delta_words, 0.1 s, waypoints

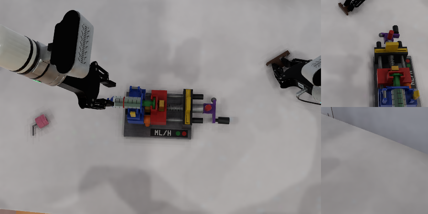R 282 899 331, -36 71 61, 86 0 51, 19. L -105 777 229, 51 86 -3, -6 0 -100, 33. Camera 917, 0 97 25, 100 0 0

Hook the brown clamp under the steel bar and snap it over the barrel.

R left 3 up 22 near 2 ccw 1 close 11 L up 1 ccw 1 open 1
